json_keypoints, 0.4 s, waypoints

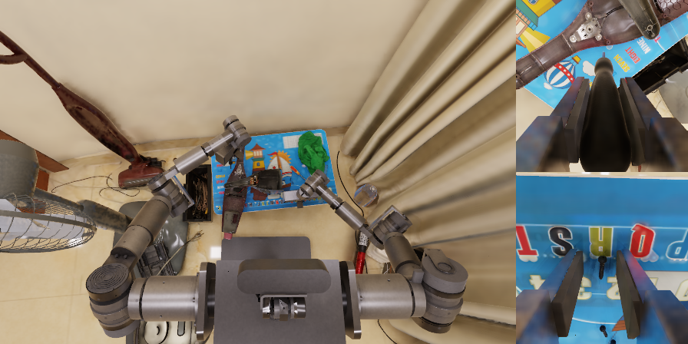R 401 -147 15, 14 1 -99, -11 99 -1, 19. L 538 156 219, -4 8 -100, -81 58 8, 17. Camera 56 42 1448, 32 0 -95, -1 -100 0
{"right": {"points": [384.3, -147.8, 133.7, 403.4, -166.3, 15.0, 398.9, -127.2, 14.8]}, "left": {"points": [542.8, 146.7, 338.3, 523.2, 167.3, 220.2, 553.5, 145.5, 217.3]}}

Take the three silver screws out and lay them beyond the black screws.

{"right": {"points": [383.8, -147.5, 131.0, 402.9, -165.5, 12.4, 399.2, -127.6, 12.2]}, "left": {"points": [542.8, 146.8, 338.1, 530.2, 162.4, 219.4, 546.4, 150.7, 217.8]}}
